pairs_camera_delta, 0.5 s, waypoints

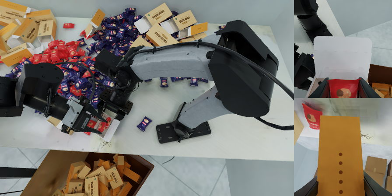R -135 74 525, -49 79 38, 87 48 12, 40. L -135 80 458, 79 47 39, -38 88 -30, 32. Camera 599, 0 -43 -90

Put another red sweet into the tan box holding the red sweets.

R: position x=+0 y=+0 z=+0 rotation rx=+0.3 ry=+0.0 rz=+0.3 grip=-2 | L: position x=+2 y=-1 z=-1 rotation rx=+0.1 ry=+0.1 rz=-0.7 grip=+5
